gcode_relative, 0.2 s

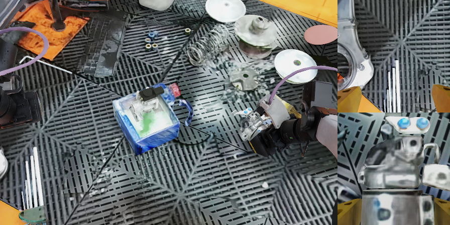R 449 -321 46, 38 37 -85, 63 -78 -5, 65. L 419 269 192, 38 11 -92, 26 -97 -1, 73. Camera 5 -12 854, 54 -7 -84, -4 -100 5

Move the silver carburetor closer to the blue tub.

T1 G91 G1 X-9.7 Y9.8 Z23.8 A-0.1 B0.3 C-0.9 S23.9
T2 G91 G1 X0.0 Y0.0 Z0.0 A0.0 B0.0 C0.0 S73.1
